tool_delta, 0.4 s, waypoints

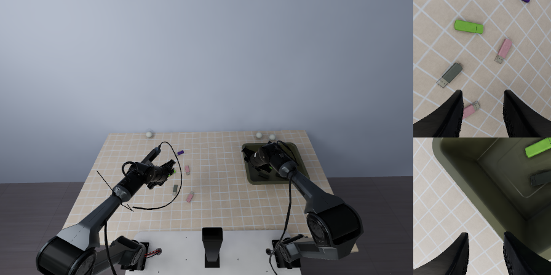R 201 701 405, -8 94 34, 74 28 -61, 34. L -178 701 347, 15 90 41, 67 -39 63, 34. Camera 866, -1 78 62, 100 1 0

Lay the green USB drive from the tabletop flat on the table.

R465453538495482540501 L519496538504491444499
